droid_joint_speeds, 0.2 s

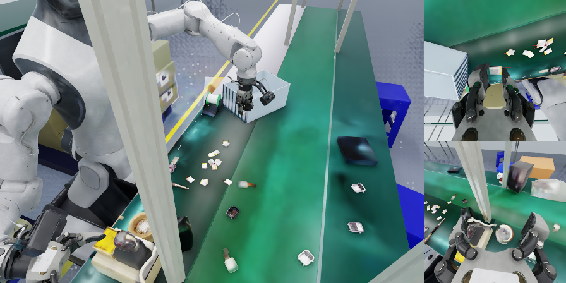R joints -95 -71 148 -119 -14 -47 73, 357 -440 290, 89 37 -27, 38 -92 -2, 121. L joints -11 -30 13 -90 -6 13 -76, 437 347 176, 1 0 -100, -25 -97 0, 25. Camera 639 -533 803, -27 69 -67, 93 37 0

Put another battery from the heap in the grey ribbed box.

[0.00, 0.00, 0.00, 0.00, 0.00, 0.00, 0.00, 0.00, -0.07, 0.23, -0.02, 0.13, -0.04, 0.13, -0.07, 1.00]
